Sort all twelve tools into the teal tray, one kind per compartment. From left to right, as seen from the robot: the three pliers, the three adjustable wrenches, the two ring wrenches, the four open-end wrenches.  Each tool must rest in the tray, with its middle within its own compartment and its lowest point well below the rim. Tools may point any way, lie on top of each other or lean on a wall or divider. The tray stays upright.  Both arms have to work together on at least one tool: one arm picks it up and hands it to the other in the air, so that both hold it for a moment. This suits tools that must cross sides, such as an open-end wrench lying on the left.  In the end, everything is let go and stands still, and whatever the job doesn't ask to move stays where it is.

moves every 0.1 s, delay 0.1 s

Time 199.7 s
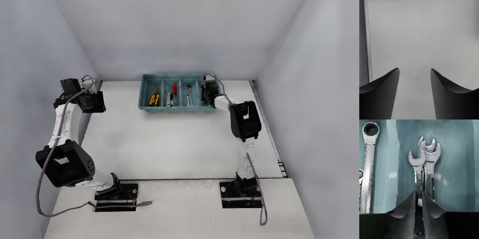C558 R546705424491557582599501510025 L401669370498576565600499504049

R504502504504499500500
R504502504503499500500
R504503503503499500500
R504503503503499500500
R504489502503499500500
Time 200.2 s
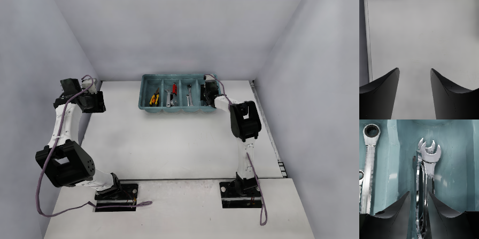C558 R546704424491556582599501510027 L401669370498576565600499504049

R504475500503499499500
R505453497503499499500
R505430495503499500500
R504430498505499500523
R505418492506499501524
R508421481504500501517
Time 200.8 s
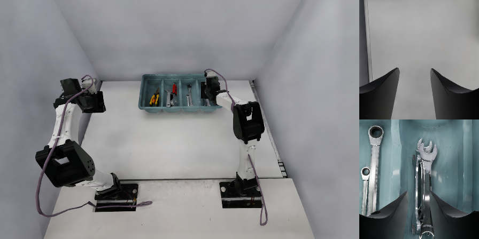C558 R546692422491558581599501510049 L401669370498576565600499504049

R513438467499500500500
R515447462498500500500
R516457461497501500500
R518474456495501499500
R520489452492502499500
